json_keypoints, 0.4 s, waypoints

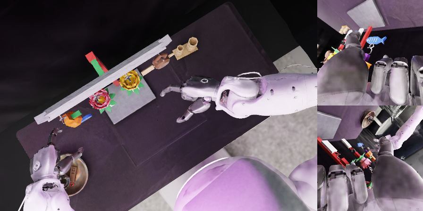R 393 -54 291, -1 74 -67, -99 8 11, 88, tips -66 -43 197, -64 -149 197, -27 -77 97, -7 -80 91, 11 -88 81. L 504 318 243, 15 -43 -89, 97 25 4, 87, tips -61 47 195, -62 148 196, -27 77 97, -6 80 92, 12 87 83. Camera 379 24 1045, 6 -5 -100, -58 -81 0
{"right": {"points": [394.5, -143.2, 371.5, 446.3, -58.4, 285.3, 339.3, -49.6, 297.4], "thumb": [-66.4, -43.2, 196.8], "index": [-64.2, -149.1, 197.1], "middle": [-27.0, -77.2, 96.7], "ring": [-6.7, -79.9, 90.8], "little": [11.1, -87.8, 80.9]}, "left": {"points": [485.6, 369.2, 349.5, 555.4, 331.4, 244.8, 452.1, 304.2, 240.4], "thumb": [-61.4, 46.6, 195.3], "index": [-62.4, 148.1, 195.7], "middle": [-27.2, 77.1, 97.1], "ring": [-6.4, 80.3, 92.3], "little": [12.0, 87.4, 83.2]}}

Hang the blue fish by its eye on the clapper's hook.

{"right": {"points": [394.6, -143.1, 371.8, 447.1, -58.8, 284.9, 338.8, -49.2, 297.8], "thumb": [-66.2, -43.8, 196.9], "index": [-63.7, -148.0, 197.3], "middle": [-27.1, -77.3, 96.5], "ring": [-6.6, -79.8, 90.9]}, "left": {"points": [481.0, 373.1, 350.6, 552.0, 335.7, 245.7, 445.4, 308.0, 241.4], "thumb": [-61.2, 47.0, 195.4], "index": [-62.2, 147.5, 195.8], "ring": [-6.5, 80.3, 92.2]}}
